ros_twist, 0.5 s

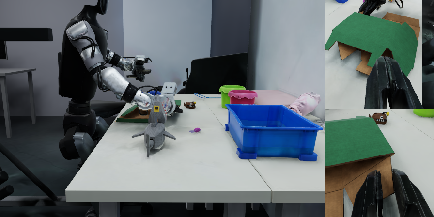R 328 -39 42, 31 90 -29, 95 -33 1, 16. L 181 206 127, 31 -89 -34, -94 -33 1, 0. Camera 307 -1138 272, -2 98 -20, 100 2 0

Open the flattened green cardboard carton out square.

right_twist: {linear: {x: -0.043, y: -0.001, z: 0.042}, angular: {x: 0.12, y: -0.04, z: 0.23}}
right_gripper: {position: 0.000}
left_twist: {linear: {x: 0.000, y: 0.000, z: 0.000}, angular: {x: 0.00, y: 0.00, z: 0.00}}
left_gripper: {position: 0.000}
